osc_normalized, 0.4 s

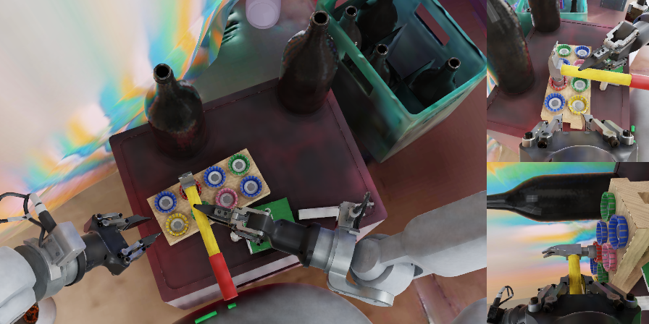R 339 -29 436, 63 78 -3, -3 -1 -100, 18. L 341 53 424, 17 -62 -77, -97 -25 0, 27. Camera 136 -25 1389, 25 -10 -96, -36 -93 0

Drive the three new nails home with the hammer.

[0.007, 0.008, 0.077, 0.006, -0.005, 0.001, 1.00, 0.021, -0.097, 0.009, 0.038, 0.018, -0.048, -0.37]
